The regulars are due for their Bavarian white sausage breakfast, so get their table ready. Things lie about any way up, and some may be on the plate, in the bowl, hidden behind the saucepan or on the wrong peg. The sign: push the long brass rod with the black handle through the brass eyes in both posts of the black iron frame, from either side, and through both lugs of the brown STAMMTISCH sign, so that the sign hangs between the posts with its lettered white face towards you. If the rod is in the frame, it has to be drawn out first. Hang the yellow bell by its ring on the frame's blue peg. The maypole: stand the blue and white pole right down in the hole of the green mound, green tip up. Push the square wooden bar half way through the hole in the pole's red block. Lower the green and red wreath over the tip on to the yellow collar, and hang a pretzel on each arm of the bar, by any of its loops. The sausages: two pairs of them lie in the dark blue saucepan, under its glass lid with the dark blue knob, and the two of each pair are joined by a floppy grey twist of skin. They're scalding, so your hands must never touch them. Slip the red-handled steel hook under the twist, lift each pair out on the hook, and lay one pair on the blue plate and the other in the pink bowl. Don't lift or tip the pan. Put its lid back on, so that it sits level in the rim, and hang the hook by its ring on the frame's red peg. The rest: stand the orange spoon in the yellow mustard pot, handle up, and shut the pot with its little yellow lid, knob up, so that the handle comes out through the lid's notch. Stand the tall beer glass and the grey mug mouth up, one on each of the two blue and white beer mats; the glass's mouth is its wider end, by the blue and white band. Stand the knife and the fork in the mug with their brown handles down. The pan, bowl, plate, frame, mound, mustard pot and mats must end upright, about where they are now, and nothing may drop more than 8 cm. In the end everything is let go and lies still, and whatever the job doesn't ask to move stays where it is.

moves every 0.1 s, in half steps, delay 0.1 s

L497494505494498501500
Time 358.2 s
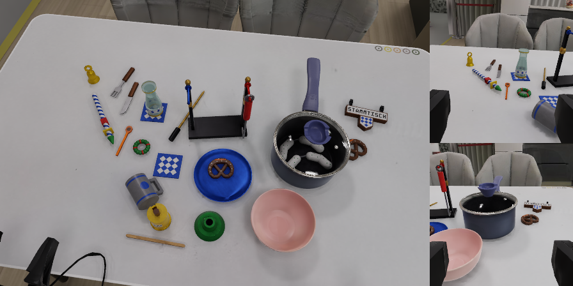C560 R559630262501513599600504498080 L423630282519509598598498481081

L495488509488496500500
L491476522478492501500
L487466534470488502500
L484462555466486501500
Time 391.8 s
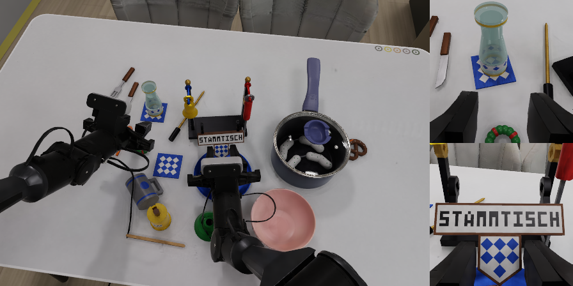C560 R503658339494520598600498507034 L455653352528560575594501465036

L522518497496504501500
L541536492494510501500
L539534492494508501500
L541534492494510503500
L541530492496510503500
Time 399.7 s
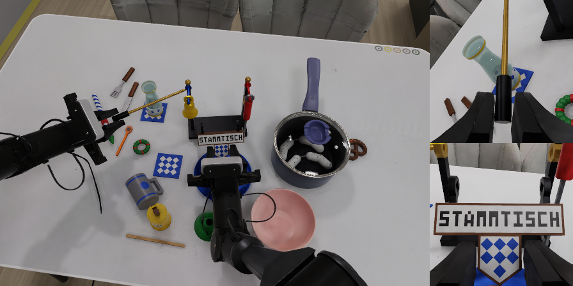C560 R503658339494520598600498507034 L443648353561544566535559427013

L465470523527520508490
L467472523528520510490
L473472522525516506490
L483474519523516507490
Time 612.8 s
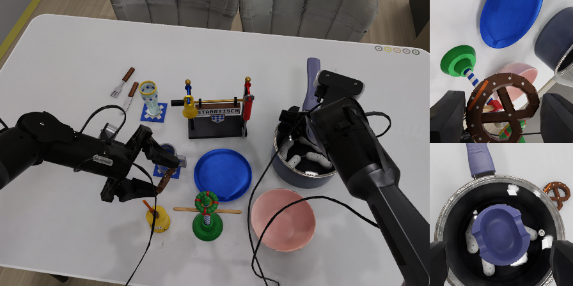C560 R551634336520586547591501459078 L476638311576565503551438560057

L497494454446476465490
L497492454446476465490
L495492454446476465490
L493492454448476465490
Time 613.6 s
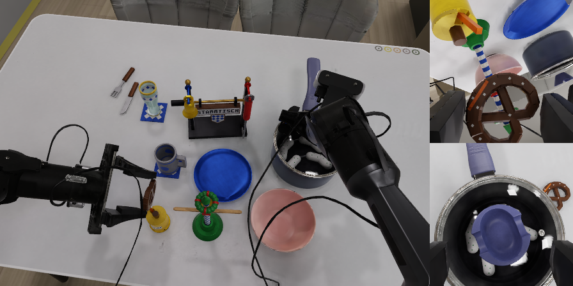C560 R551634336520586547591501459078 L469640304584553509516459590057

L524506474472496474490
L526510474472498476490
L528510474474498476490
L528512474474500476490
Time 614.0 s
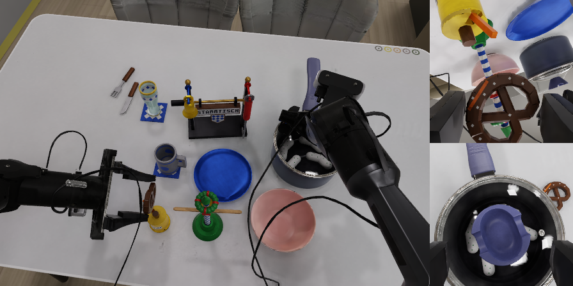C560 R551634336520586547591501459078 L469641303585551511510463593057

L530514471474500476490
L530512471474502476490
L528506472476502477490
L526502474476504477490
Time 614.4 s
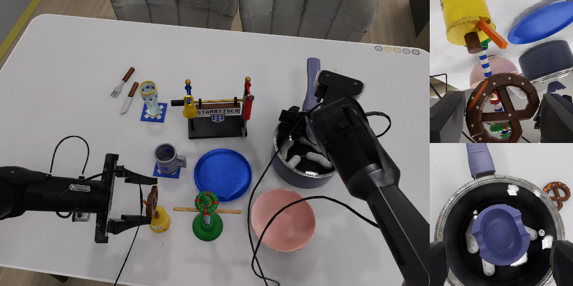C560 R551634336520586547591501459078 L470644303585550513506466594057

L524498474478506477490
L524496474478506477490
L524496474480506477490
L524494474480506477490
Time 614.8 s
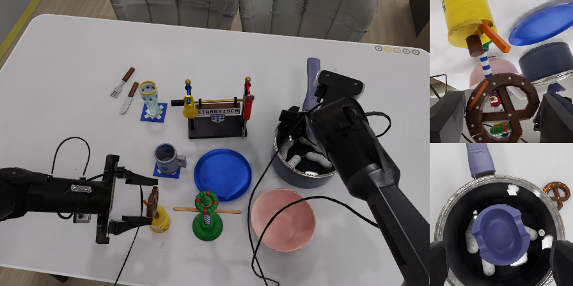C560 R551634336520586547591501459078 L470645303586550512505468594057

L523490474483506480490
L519484477489508483490
L513484480492508487490
L510488484495506491490
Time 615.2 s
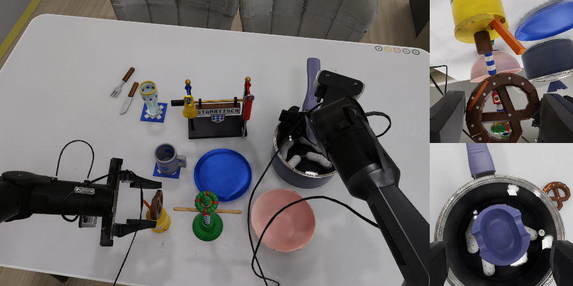C560 R551634336520586547591501459078 L472645301589545509504473596057

L506492489497504494490
L503496495
hold
hold
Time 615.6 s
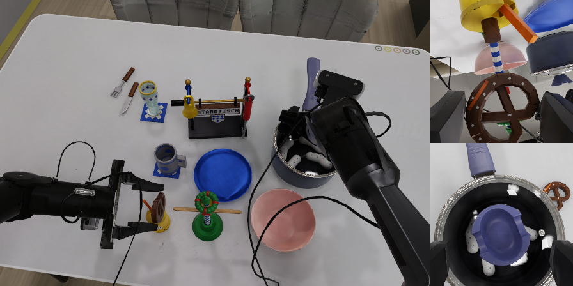C560 R551634336520586547591501459078 L473644299590543506505474597057

hold
L501516504498496502490
L501528506497494505490
L501534508497494505490
L499534508497494507490
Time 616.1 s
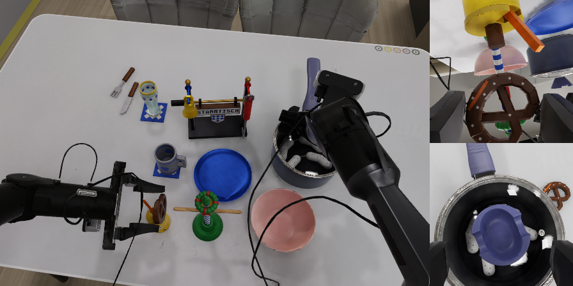C560 R551634336520586547591501459078 L474646299590543507504477597057

L499528508499496506490
L499520506501496506490
L503514506
L507510507
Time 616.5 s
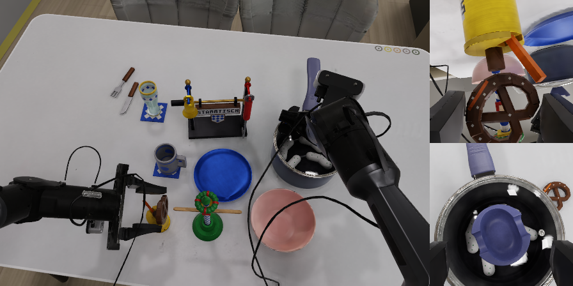C560 R551634336520586547591501459078 L474650300589545508502478598057

L511508508503500506490
L509506509505500505490
L508504511505500505490
L504500512505498503490
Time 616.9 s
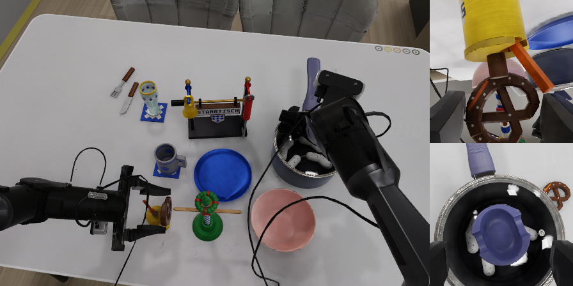C560 R551634336520586547591501459078 L476651300589546508503479598057

L501498510
L499498510
L499498508
L499498508
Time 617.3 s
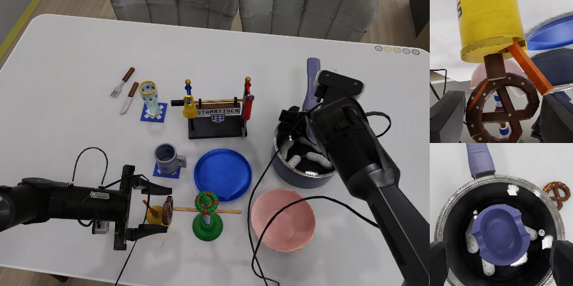C560 R551634336520586547591501459078 L476651300588546508502479598057

L499498508
L499498508
L499498506
hold
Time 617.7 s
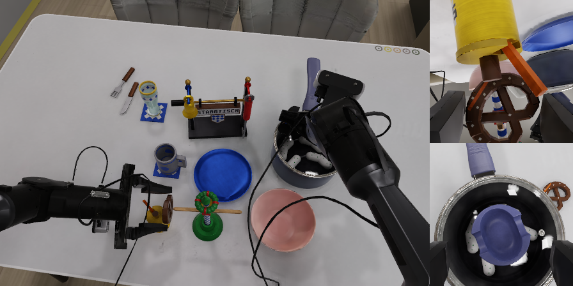C560 R551634336520586547591501459078 L476651301588547509502478597057

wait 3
L506498497501502496490
L512498496501500492490
L524498498501500492490
L534498497499500492490
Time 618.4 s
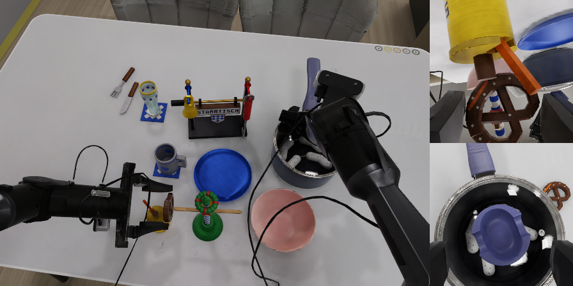C560 R551634336520586547591501459078 L477651302588546510501476597057

L536500495
L532500497
L525500502
L521500503
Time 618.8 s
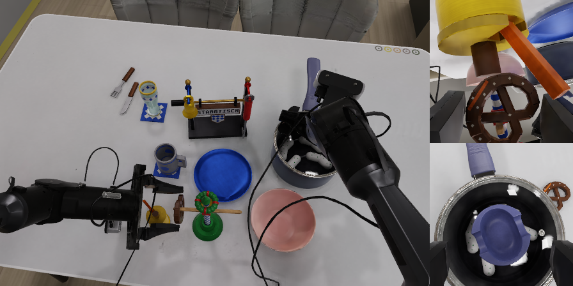C560 R551634336520586547591501459078 L483651301590544509501476597057

L520500501
L520500499
L520500499
L512500500
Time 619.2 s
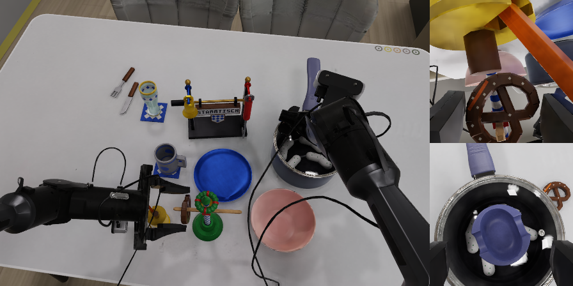C560 R551634336520586547591501459078 L486651301589544509502476597057

L508502503500500500490
L508504503
L507504503
L504502501
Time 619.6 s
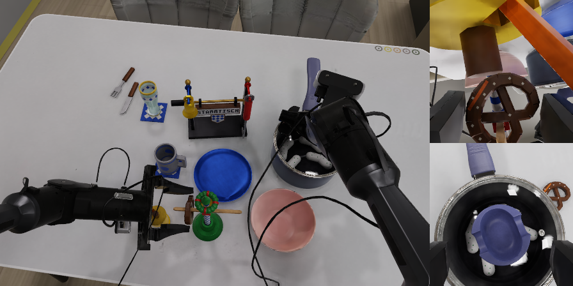C560 R551634336520586547591501459078 L487651301589544509502476597057

L502500502
L503498504
L503498504
L503498504
L503498504
L503498504
L503496504
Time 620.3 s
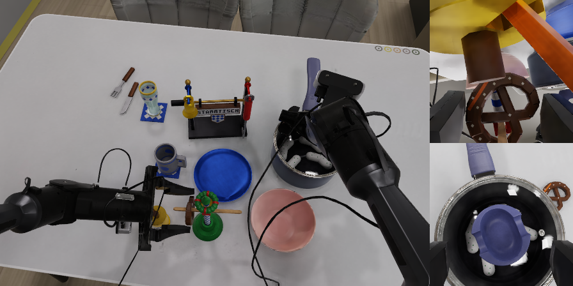C560 R551634336520586547591501459078 L487652301589544509503476597057

L501496504
L501496504
L501496504
L501496504
L501496504
L501496504
L501496504
L501496504
L501496504
L501496504
L501496504
L501496504
L501496504
L501496504
L501496504
L501498504
R505516507 L501498504500498498514
R509534517 L501498504500498500513
R512544525 L500498502500498500510
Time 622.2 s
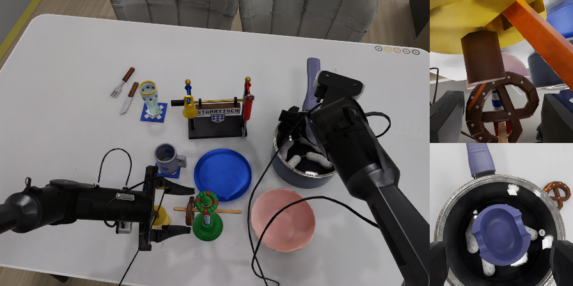C560 R551635336520586547591501460078 L487652301589544508503476597063

R516548526
R515536520 L486492500
R512520514500500500500 L475486498
R512508510 L475488496
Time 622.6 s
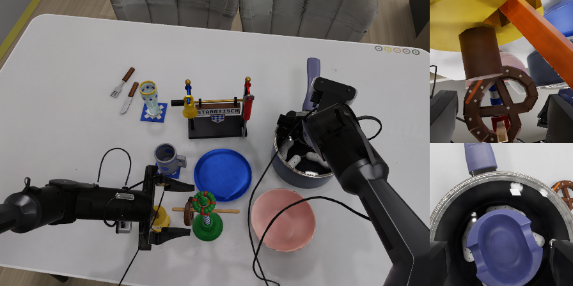C560 R552643339520586546592501460078 L487651301589544510502475597068

R509502507 L474496488
R507498507 L473500482499508504500
R505496507 L472504476499510506500
R505496505 L474508472499512508500
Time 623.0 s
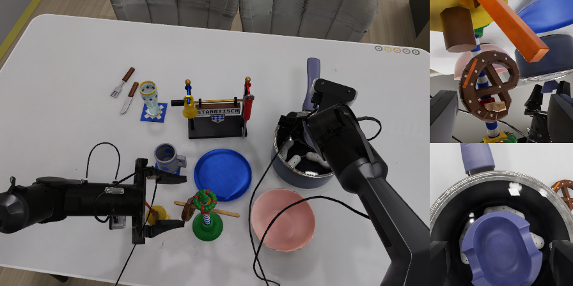C560 R553644339520587546592500460078 L484647304590541514496476597068

R505496505 L475514465499514510500
R505496505 L474518461500518512500
R503496504 L474520459500520514500
R501496504 L479524457500520514500
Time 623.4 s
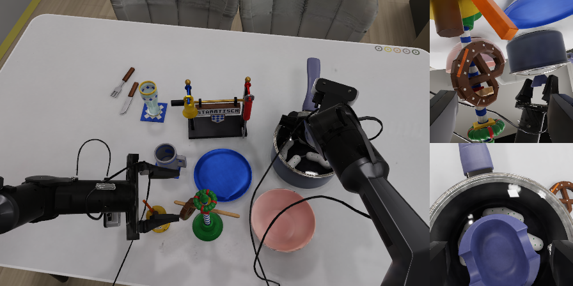C560 R553644339520586546592500460078 L481644306591538517491476597068

L485530454500522516500
L489534451500524516500
R500500500500502500460 L489534451500524516500
R500500500500502500460 L489534453500522516500
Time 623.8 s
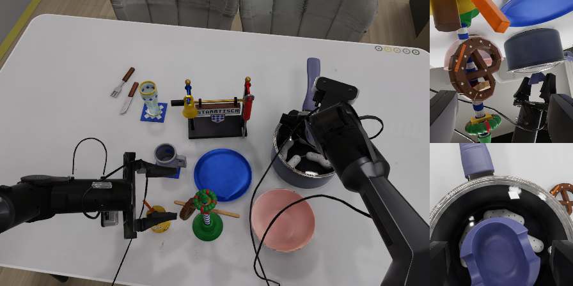C560 R553643340520586547592501460070 L480643306591538518491476597068

R500500500500502500460 L489534453501522518500
R500500498500500500460 L490532457500522516500
R500500498500500500460 L491526465502518514500
R500500498500500500460 L494522471502516512500
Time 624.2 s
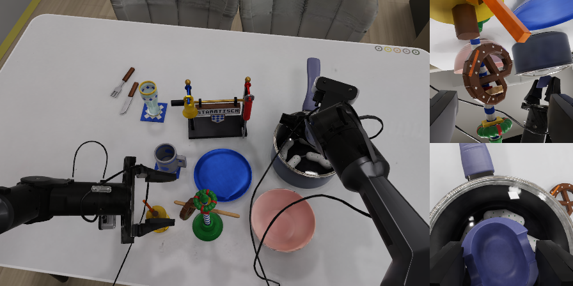C560 R553643340520586547592501460051 L480645303590540514496476597068

L497516478501512508500
L498510486501508506500
L499506492
L499504496
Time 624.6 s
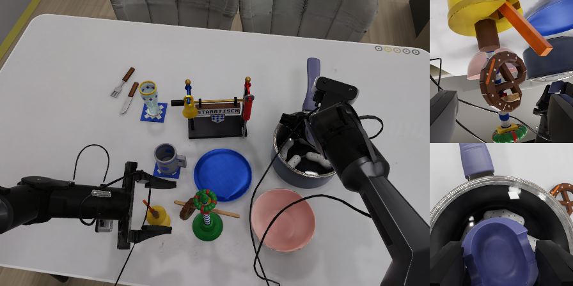C560 R553643340520586547592501460051 L479647300589544509502476597068

hold
hold
hold
R499478504504500499490 L490500499505502503500
R499454510508498499490 L482498499509506507500
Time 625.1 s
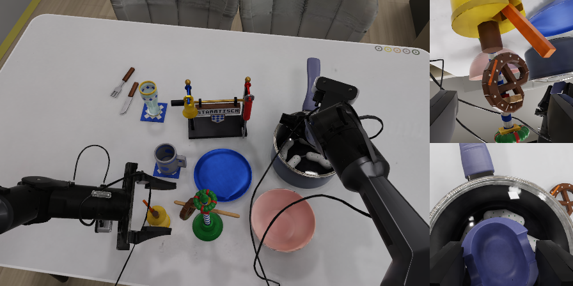C560 R553643340520586547592501460051 L479647300589544509502476597068

R499442508508498499490 L464498503516510516500
R499430508508498499490 L452498505523514521500
R517424504508498501490 L442502517530516526500
R532422497510498501490 L437506525535516529500
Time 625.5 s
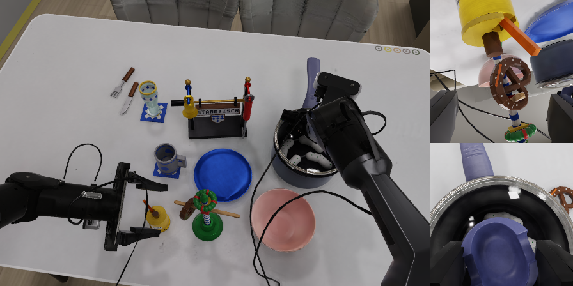C560 R553640340520586547592501460051 L473647299586551507511469594068

R556432484510498501490 L440510533535516529500
R573442473508500501490 L445514540535514529500
R569456472508500499490 L455514541530510524500
R567468472508498499490 L460514546528508524500
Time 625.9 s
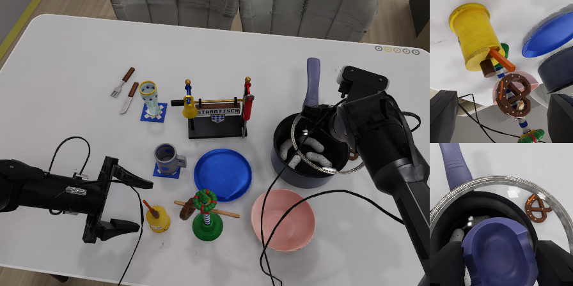C560 R562633336520586547591502459051 L465648302579561507526457586068

R567474472510496501490 L463514550528508524500
R570478469510496501490 L461516554530508524500
R550476483510498501490 L470516545523504519500
R548478483510498501490 L471518549523504519494
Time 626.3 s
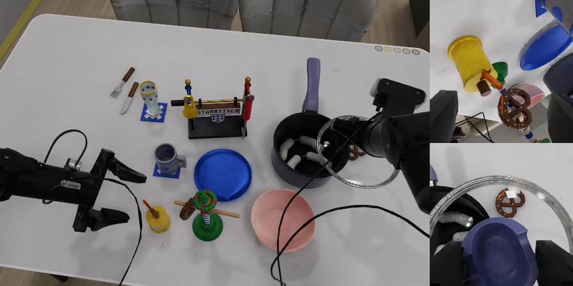C560 R574633329520586546591502459051 L460649306573567509537449578068

R551480478510498501490 L472520555523504521494
R564484470510498499490 L467520564528504522500
R550482481510498499490 L472518555523502519500
R546496483508498499490 L472516557525502519500
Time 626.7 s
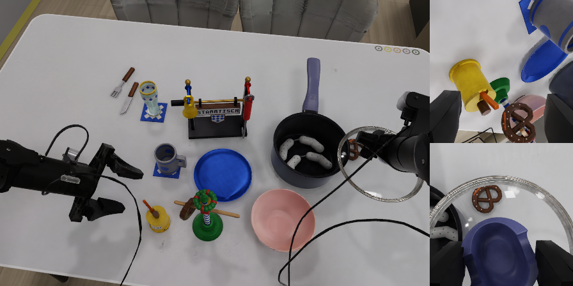C560 R583633322520587546591501458051 L457651310569572511545446571063

R546512481508498499490 L473514563527504520500
R551524476506498499490 L470514569530506524500
R540518486506498499490 L473512561527502520500
R531526493506498501490 L473512565530504522493
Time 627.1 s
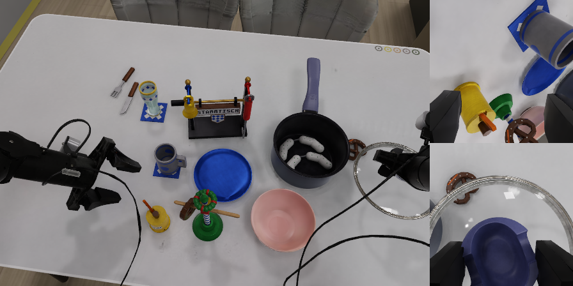C560 R591638315520588544591500458051 L454652315564576514553443563063

R526538496506498501490 L472510573532506526493
R526544496506498501490 L471508579534506525500
R522552497 L470506587541508530500
R518558501504500499490 L470506595545512534500
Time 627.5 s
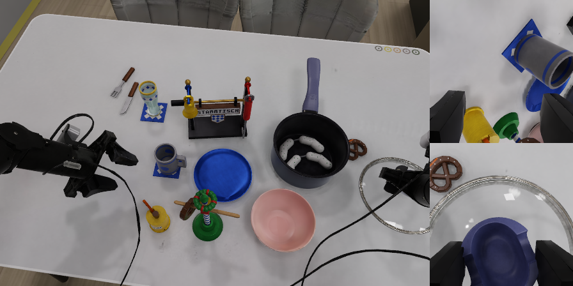C560 R595646311519588543591500459051 L452654322558579519562442553057

R511554508 L465504606550514537493
R508546513 L464500610552514537493
R506528515506500501490 L462494613552514539494
R507516517506500501490 L462490615554514539500
